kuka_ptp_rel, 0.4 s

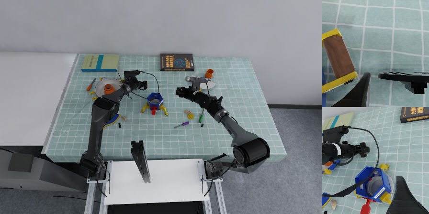R joints 20 76 -51 30 16 -7, 356 -134 245, 72 41 -56, 22 -90 -37, 34. L joints -25 130 -99 30 35 -48, 540 139 48, 56 6 -82, 8 -100 -1, 96. Camera -194 -8 968, 52 -2 -85, -1 -100 2

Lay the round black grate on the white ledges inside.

R: GRIP(35.0)
L: PTP_REL {A1 0.30, A2 1.18, A3 -0.91, A4 -0.02, A5 -0.36, A6 0.18}
L: GRIP(94.9)
